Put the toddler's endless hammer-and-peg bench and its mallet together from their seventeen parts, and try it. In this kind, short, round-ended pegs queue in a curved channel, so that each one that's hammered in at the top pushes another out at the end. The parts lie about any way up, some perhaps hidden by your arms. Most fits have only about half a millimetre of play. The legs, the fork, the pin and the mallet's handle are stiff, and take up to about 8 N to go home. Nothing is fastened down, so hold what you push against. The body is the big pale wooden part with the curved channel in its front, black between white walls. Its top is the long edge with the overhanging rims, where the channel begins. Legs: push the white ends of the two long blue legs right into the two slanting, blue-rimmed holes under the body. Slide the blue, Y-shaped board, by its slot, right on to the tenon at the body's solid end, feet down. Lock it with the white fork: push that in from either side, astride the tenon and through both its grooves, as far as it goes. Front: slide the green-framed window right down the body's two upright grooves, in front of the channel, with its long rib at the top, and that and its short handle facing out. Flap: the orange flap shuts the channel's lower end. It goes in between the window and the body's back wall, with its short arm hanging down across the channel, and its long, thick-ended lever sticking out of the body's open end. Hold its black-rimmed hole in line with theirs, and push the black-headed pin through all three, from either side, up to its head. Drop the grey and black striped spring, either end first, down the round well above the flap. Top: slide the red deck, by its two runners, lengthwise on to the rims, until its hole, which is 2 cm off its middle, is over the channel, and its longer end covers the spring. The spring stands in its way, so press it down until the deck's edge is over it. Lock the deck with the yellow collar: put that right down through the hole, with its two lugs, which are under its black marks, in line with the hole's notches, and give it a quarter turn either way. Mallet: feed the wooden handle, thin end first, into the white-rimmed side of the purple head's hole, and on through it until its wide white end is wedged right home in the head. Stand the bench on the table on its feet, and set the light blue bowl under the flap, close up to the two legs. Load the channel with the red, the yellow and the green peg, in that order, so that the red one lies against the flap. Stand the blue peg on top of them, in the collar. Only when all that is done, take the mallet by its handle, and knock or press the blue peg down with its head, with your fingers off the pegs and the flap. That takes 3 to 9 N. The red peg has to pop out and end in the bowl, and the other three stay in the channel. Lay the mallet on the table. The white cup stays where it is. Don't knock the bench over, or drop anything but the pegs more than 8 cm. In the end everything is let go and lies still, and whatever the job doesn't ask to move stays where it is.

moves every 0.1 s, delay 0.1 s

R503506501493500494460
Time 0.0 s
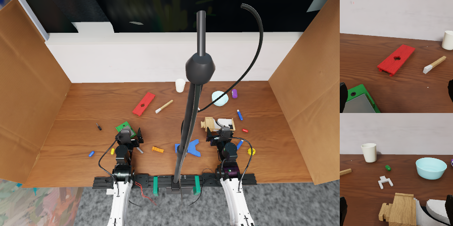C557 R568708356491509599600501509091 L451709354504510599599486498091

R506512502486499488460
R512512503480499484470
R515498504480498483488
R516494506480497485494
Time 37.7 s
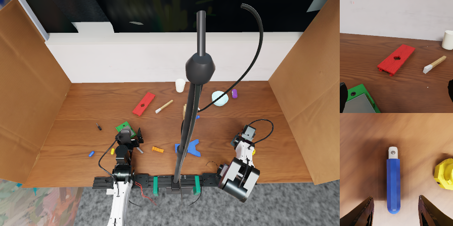C557 R612740341535587535575496434040 L451709354504510599599486498091

R502508503
R504516506
R504524505499501501500
R504525503
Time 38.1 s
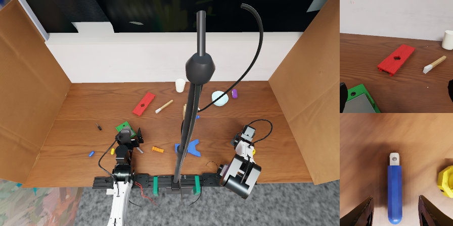C557 R613744343536586536575496434040 L451709354504510599599486498091

R504522502
R503519502
R501512500
R500506499
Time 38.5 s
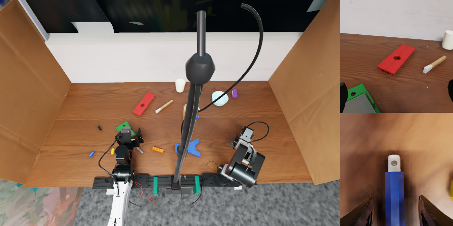C557 R615750345536586536574497433040 L451709354504510599599486498091

R499502499
R499502499
R499502499
R499502499
R499502499
R499502499
R499502499
R499502499
R499502499500500500466
R499502499499500500466
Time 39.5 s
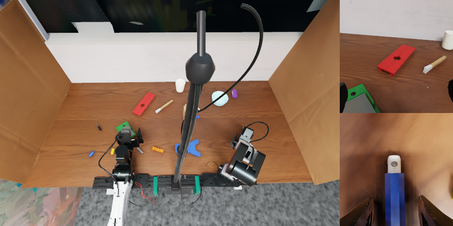C557 R615750345535586537575498433021 L451709354504510599599486498091

R499502497499500500485
R499502497499500500491
R499501498499500500490
R499501498499500500490
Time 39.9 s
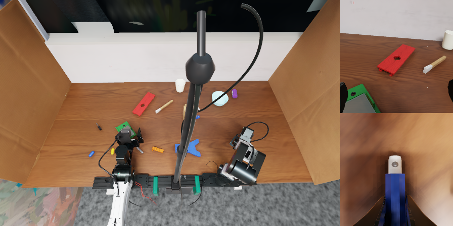C557 R615750345536586537575497433017 L451709354504510599599486498091

R499501498
R500501498
R500501498
R500501498
R499501498
R500501498
R500501498
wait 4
R500490499500502500490
R499479499501502501490
R496463514505504505490
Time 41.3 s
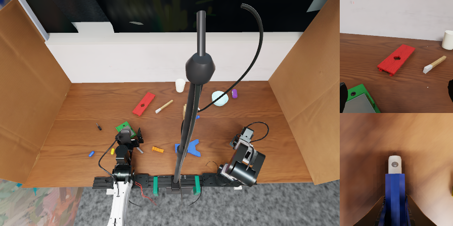C557 R613750342534588532574495433016 L451709354504510599599486498091

R496448534510506507490
R491436560516508510490
R485429579520509512490
R473433583519510516490
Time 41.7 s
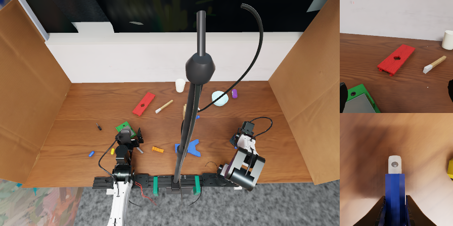C557 R608738348526592529572502430016 L451709354504510599599486498091

R464438580516510518490
R455440575514510519490
R449440572513510520490
R442442566511510520490
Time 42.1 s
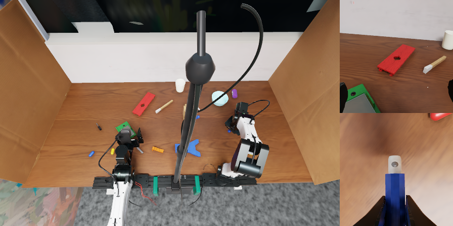C557 R595725367512595530566515426016 L451709354504510599599486498091

R437443561510510520490
R431445554507511520490
R427446548506511521490
R423448540504511521490
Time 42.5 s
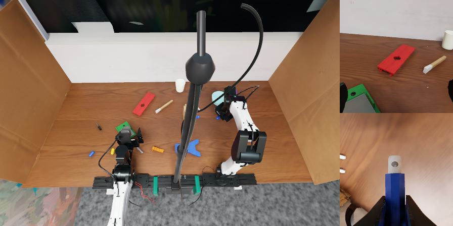C557 R575713380498596527558523422016 L451709354504510599599486498091

R420450532502511521490
R414454522499510521490
R411457515496509521490
R408466501490506522490
